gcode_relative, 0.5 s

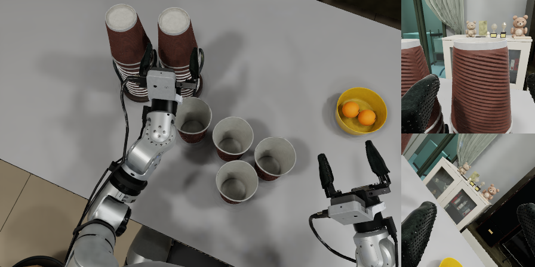R 351 -167 279, 77 61 19, 34 -65 68, 74. L 437 198 253, 95 27 16, 27 -96 0, 77. Camera 67 -16 961, 31 13 -94, 38 -92 0

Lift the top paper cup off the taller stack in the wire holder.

T2 G91 G1 X34.7 Y10.7 Z-0.8 A0.0 B0.0 C0.0 S77.8
